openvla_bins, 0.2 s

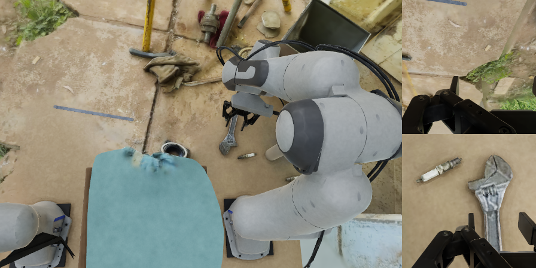R 130 -30 1044, -22 72 66, -96 -27 -3, 57. L -565 -135 645, -11 -22 97, -99 -2 -12, 87. Camera 1029, 11 -27 -96

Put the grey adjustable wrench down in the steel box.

129 128 134 128 128 128 164 128 128 128 128 128 128 255
